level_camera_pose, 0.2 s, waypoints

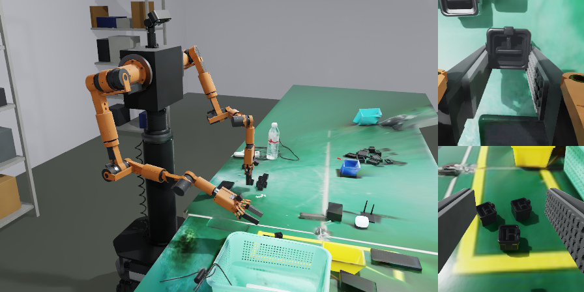R 157 804 1366, 86 41 -31, -34 -1 -94, 55. L 155 865 1842, 1 100 -1, -29 -1 -96, 28. Camera 909, 0 34 94, 100 0 0
R539701591586541469466499406055 L539716711501600499471499404028

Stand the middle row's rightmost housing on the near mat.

R539702592585542469466499406056 L538717714501600499471499404021
